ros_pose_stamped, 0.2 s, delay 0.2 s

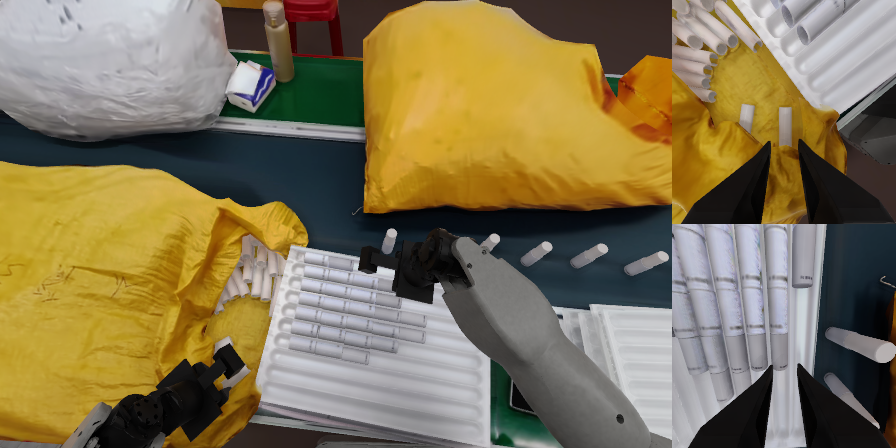R 521 39 78, 11 19 -98, 98 -18 7, 29. L 330 374 72, 27 -22 -94, -74 -66 -6, 33. Camera 315 157 767, 43 2 -90, 1 -100 -1
right_pose: {position: {x: 0.5215, y: 0.0394, z: 0.0783}, orientation: {x: -0.761, y: -0.639, z: -0.102, w: 0.040}}
right_gripper: {position: 0.0286}
left_pose: {position: {x: 0.3298, y: 0.3736, z: 0.0716}, orientation: {x: 0.896, y: -0.407, z: 0.173, w: 0.043}}
left_gripper: {position: 0.0329}

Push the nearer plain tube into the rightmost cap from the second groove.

right_pose: {position: {x: 0.5219, y: 0.0372, z: 0.0779}, orientation: {x: -0.761, y: -0.639, z: -0.102, w: 0.040}}
right_gripper: {position: 0.0287}
left_pose: {position: {x: 0.3303, y: 0.3735, z: 0.0710}, orientation: {x: 0.895, y: -0.408, z: 0.175, w: 0.042}}
left_gripper: {position: 0.0318}
